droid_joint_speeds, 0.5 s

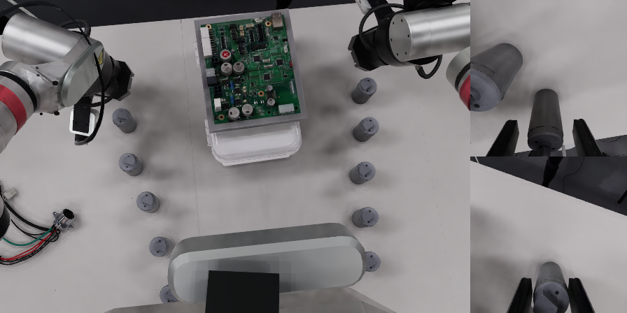R joints -57 -41 51 -39 -73 40 -105, 475 -295 57, 31 11 -94, 34 -94 0, 34. L joints -70 29 -72 -37 -105 -48 81, 458 192 56, 14 -4 -99, 29 96 0, 54. Camera 134 -9 944, 18 -2 -98, -10 -99 0

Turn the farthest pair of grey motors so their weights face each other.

[0.00, 0.00, 0.00, 0.00, 0.00, 0.00, 0.00, 0.73, -0.02, -0.05, -0.02, 0.01, -0.13, -0.05, -0.86, 0.38]
